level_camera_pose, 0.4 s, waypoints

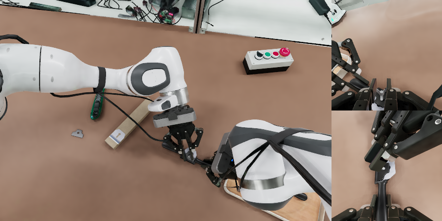R 135 755 184, -51 82 25, 44 0 90, 19. L 72 727 205, 23 60 -76, -96 29 -6, 21. Camera 771, 0 89 46, 100 0 0
R534689296449582525544500590019 L518682301523560424404529494021

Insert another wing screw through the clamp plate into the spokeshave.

R534689296449582525544500590000 L518681302523560423404529494000
